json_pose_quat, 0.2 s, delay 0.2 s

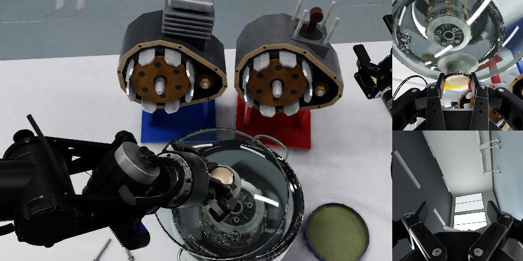R 645 -235 258, 93 34 13, 4 27 -96, 87. L 365 36 222, 35 -45 -82, 79 62 -1, 45. Camera 96 67 902, 46 1 -89, 3 -100 0
{"right": {"position": [0.645, -0.235, 0.258], "rotation": [0.666, -0.490, 0.439, -0.352], "gripper": 0.087}, "left": {"position": [0.365, 0.036, 0.222], "rotation": [0.266, 0.417, 0.859, -0.133], "gripper": 0.045}}

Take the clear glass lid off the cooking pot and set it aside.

{"left": {"position": [0.373, 0.090, 0.256], "rotation": [0.288, 0.382, 0.868, -0.135], "gripper": 0.000}}
